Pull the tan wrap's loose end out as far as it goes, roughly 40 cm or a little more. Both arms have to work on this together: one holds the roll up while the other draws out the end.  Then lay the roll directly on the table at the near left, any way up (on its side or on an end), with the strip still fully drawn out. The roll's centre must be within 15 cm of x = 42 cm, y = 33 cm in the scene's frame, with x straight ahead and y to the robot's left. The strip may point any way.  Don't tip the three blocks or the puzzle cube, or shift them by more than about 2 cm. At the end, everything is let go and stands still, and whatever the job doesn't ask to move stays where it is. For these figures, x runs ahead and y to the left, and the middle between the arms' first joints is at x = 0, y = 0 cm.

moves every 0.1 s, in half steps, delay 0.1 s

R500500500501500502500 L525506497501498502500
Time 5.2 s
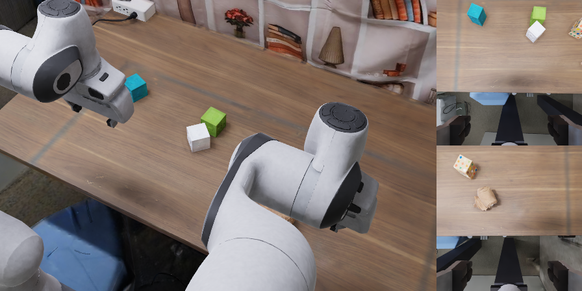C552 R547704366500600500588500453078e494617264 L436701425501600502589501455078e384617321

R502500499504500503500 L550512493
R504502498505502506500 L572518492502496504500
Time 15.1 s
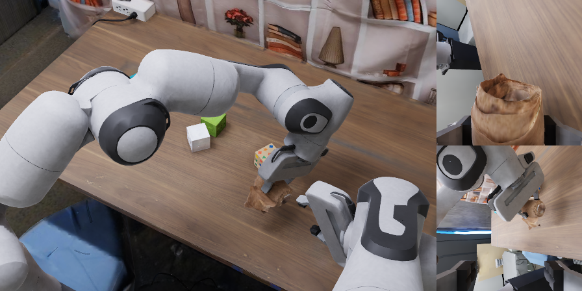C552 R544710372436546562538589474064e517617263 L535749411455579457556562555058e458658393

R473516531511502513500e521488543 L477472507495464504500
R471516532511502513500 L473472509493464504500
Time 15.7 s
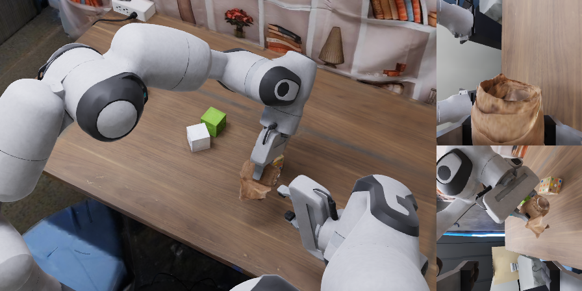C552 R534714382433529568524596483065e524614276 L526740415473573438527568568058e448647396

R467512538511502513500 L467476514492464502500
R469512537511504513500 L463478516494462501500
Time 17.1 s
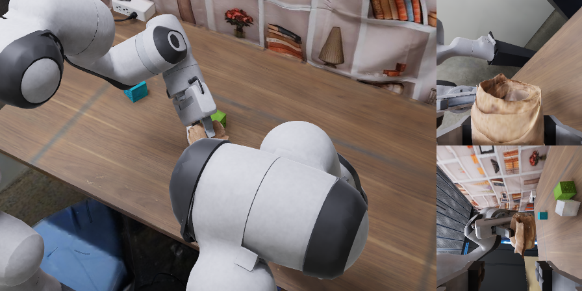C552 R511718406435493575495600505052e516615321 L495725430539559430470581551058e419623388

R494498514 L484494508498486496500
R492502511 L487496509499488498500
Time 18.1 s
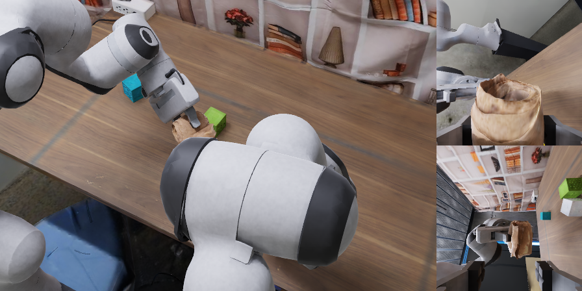C552 R507718410435491575494600506052e513616323 L487722434553556436463583543058e414620384

hold
hold
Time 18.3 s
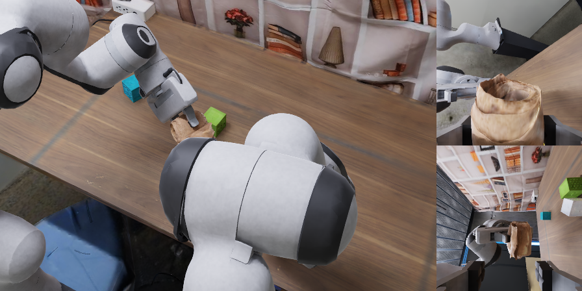C552 R507718411435491575494600506052e513616323 L487722434553556437463583542058e413619384

hold
hold
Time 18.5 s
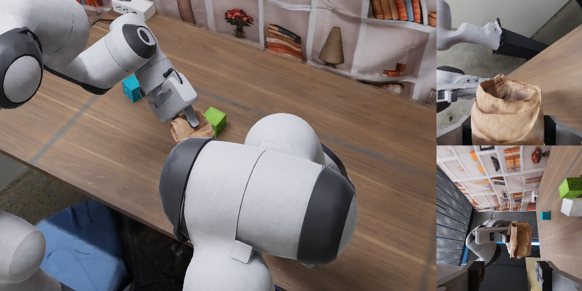C552 R507718411435491575494600506052e513616323 L487722434554556437463583542058e413619384

hold
hold
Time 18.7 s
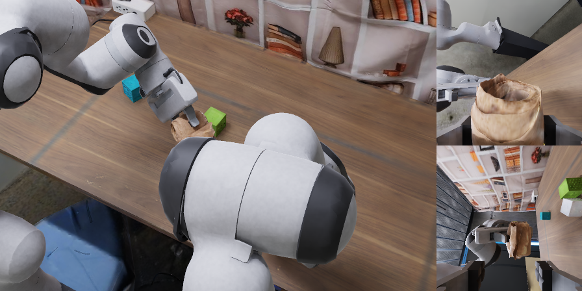C552 R507718411435492575494600506052e513616323 L487722435554556437463583542058e413619384

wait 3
R479498521
R461496539499502503500
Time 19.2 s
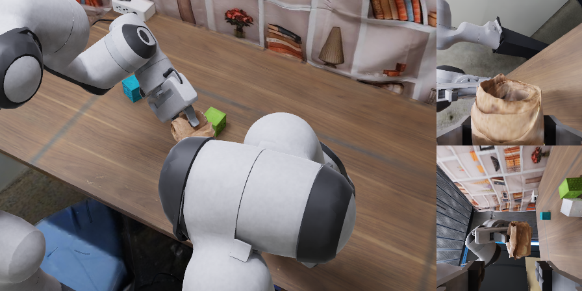C552 R506717412435491575494600507052e512616324 L487722435554556437463583542058e413619384

R461498539
R475500530497502499494
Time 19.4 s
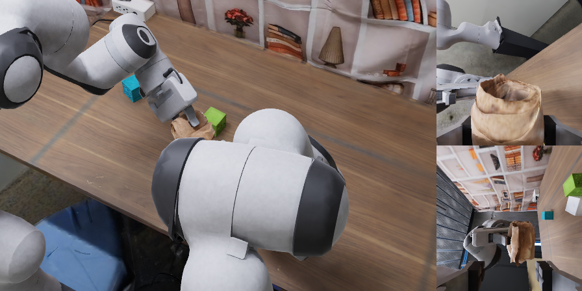C552 R500717417435491575493600506052e510617325 L487722435554556437463583542058e413619384

R485496525500502500494
R479496526
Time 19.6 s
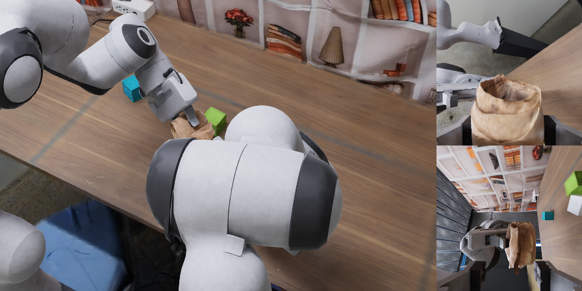C552 R500717419436491576493600506043e509617326 L487722435554556437463583542058e413619384

R479500521
R488500517
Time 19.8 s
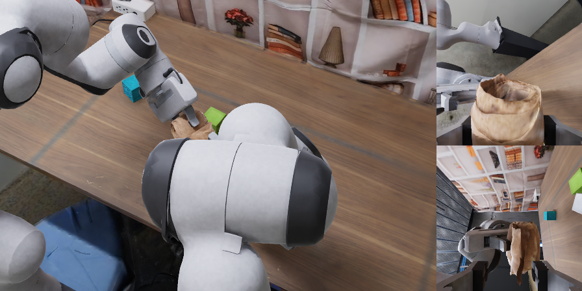C552 R497717422436491576493600506045e508617327 L487722435554556437463583542058e413619384

R494498510
R495500507499500498494
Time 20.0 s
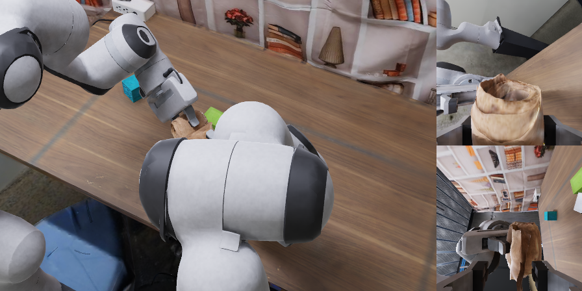C552 R496716423436491576493600507045e507618327 L487722435554556437463583542058e413619384

R493500508500500500494
R490498512
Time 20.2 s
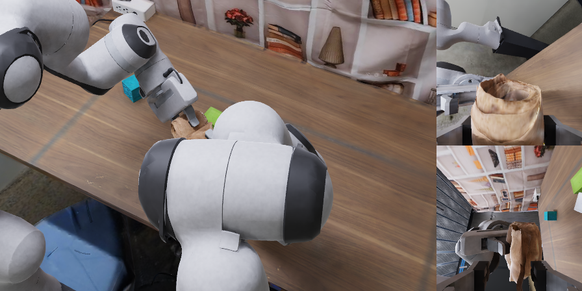C552 R496716423436491576493600507039e507618327 L487722435554556437463583542058e413619384

R488500512
R491500513
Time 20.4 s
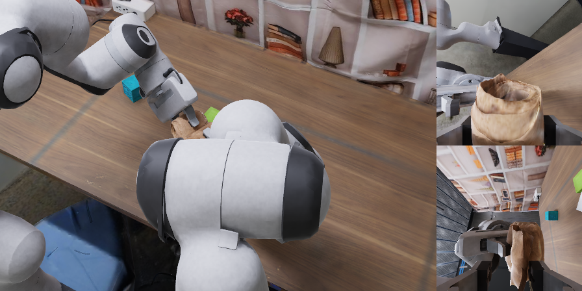C552 R494716425435490576493600507038e506618328 L487722435554556437463583542058e413619384

R495500509497500499462
R499500503497500499462
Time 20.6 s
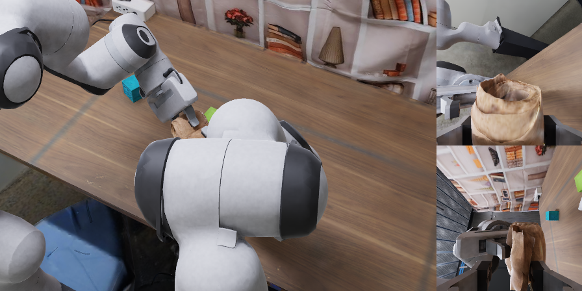C552 R494716426435491576493600507030e506618328 L487722435554556437463583542058e413619384

R502500499500500500478
R501498497500500500491
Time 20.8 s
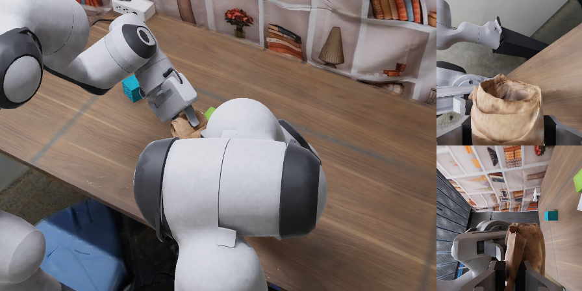C552 R494716426435491576494600506008e506618328 L487722435554556437463583542058e413619384

R501498497500500500492
R501500497500500500492
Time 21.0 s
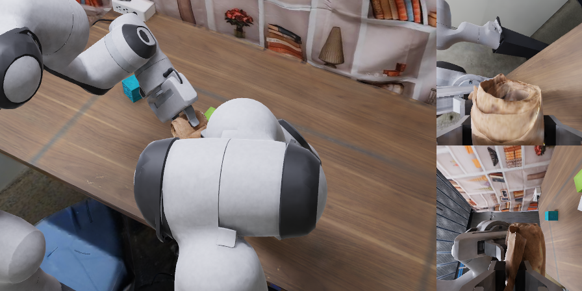C552 R494716426436491576493600506008e506618328 L487722434554556437463583542058e413619384

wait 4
R495478498 L489500505
R489456496 L479500508
R488438490500496500492 L462514514508496507500
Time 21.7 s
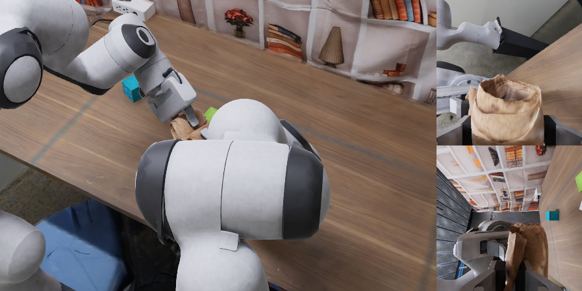C552 R493712426435491576493600507008e508616323 L485722435554556437463583542058e413619383

R488440486498490501492 L454526516515492513500
R500442478498488501492 L449534518520488519500
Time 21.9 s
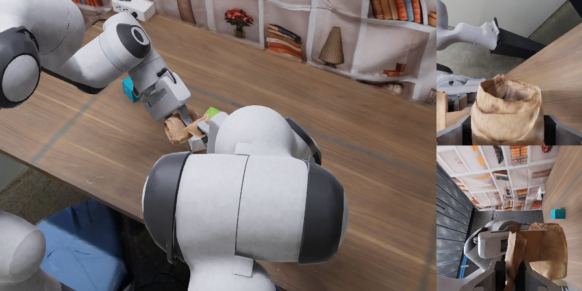C552 R492707425434491574493600507008e511614318 L482724437554560440460580544058e412619383

R508440471499488498492 L444536518521488521500
R510462480500494500492 L466524512513492514500
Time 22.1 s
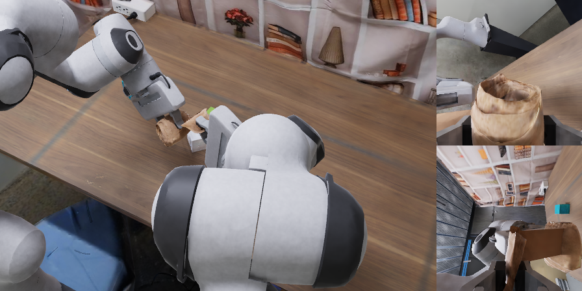C552 R492700422430491571493600506008e514613311 L476728439552568448452573548058e411617380

R519472475498492501492 L465524510512492514500
R527472469498490501492 L452532517516490519500
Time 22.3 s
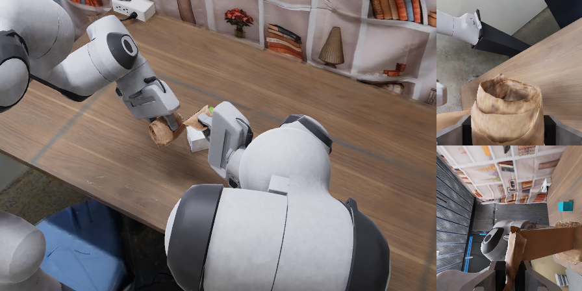C552 R493696420428491569493600505008e518612304 L472731440549574454446567551058e410616378

R524470472500490500492 L461524512513490514500
R532478469500494500492 L467520510511492513500
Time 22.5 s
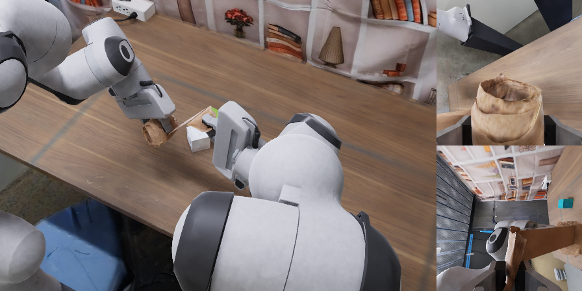C552 R497691415425490566492600506008e520611300 L466734442546579460440561552058e410616377

R542492468497492499492 L459528516514492520500
R540488472498492501492 L461524515512492516500
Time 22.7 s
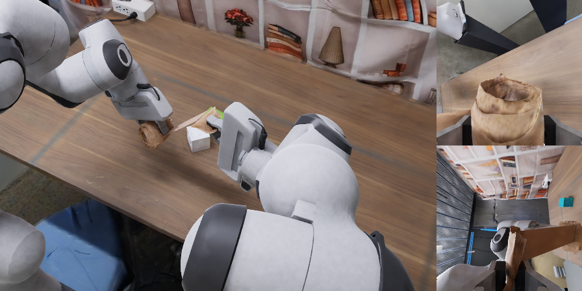C552 R499691414424492565493600505008e522611297 L464736443543583464437556553058e409616377

R543492470501492502492 L467520510509492513500
R549506472500492500492 L462522514512492516500
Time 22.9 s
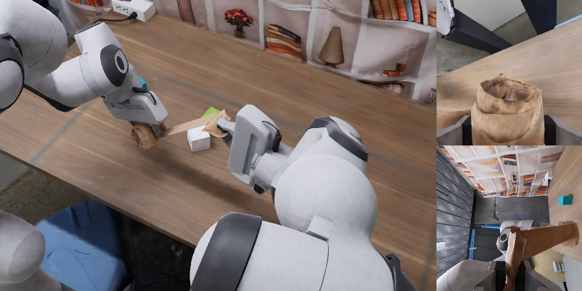C552 R504690410422492562493600505008e523612293 L459739445539587470431549554058e409615376

R555506471501490502492 L458526514512490516500
R557512475499492503492 L465522510510492515500
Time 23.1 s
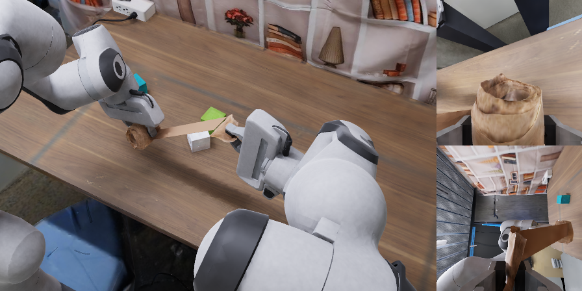C552 R508690407420491560493600505008e524612294 L455741446535590475427543554058e409615376

R557522481497492499492 L466520512510492515500
R565526477499490498492 L462524514511490517500
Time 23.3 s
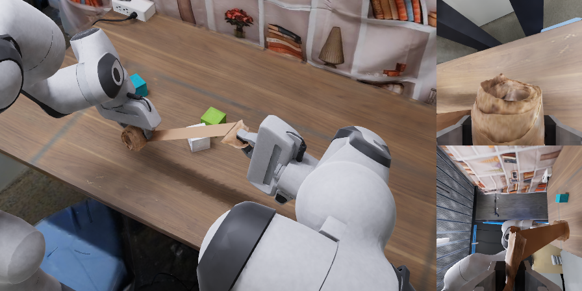C552 R515692404418491557492600504008e524612297 L451744448529594480423535553058e409615376

R544514485 L475516508505494511500
R541522489500496500492 L478514509504496509500
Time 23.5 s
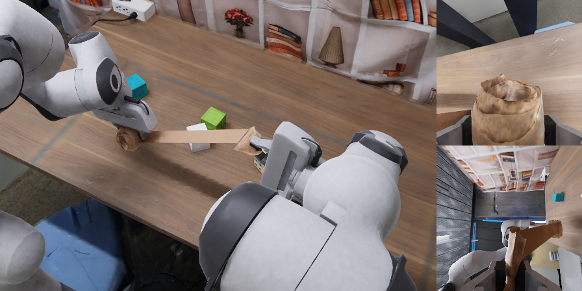C552 R520694402417491555492600504008e524612300 L448746448526595483420531552058e409616376

R545528491500496500492 L477514511505494511500
R555532489498494501492 L473520509506494513500
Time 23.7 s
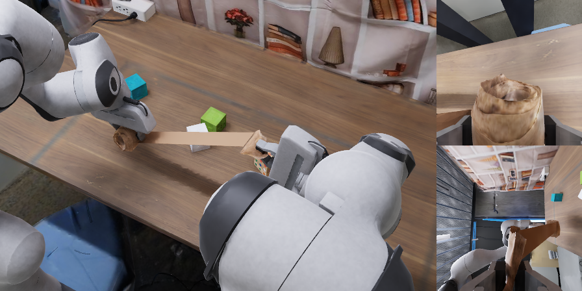C552 R523695401416491554492600504008e523613305 L446747449523596486419527551058e409616377

R543526492500494500492 L479514508504494509500
R521512498 L489504505
